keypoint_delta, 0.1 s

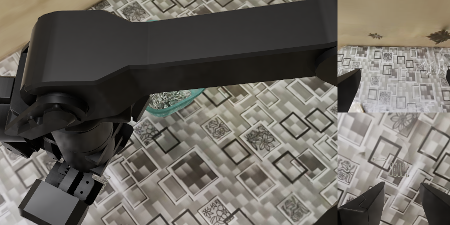R -94 477 162, -9 100 3, 42 1 91, 33. L -309 251 30, -49 63 60, 77 -1 64, 86. Camera 540, 0 89 45, 100 0 0

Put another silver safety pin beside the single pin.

done
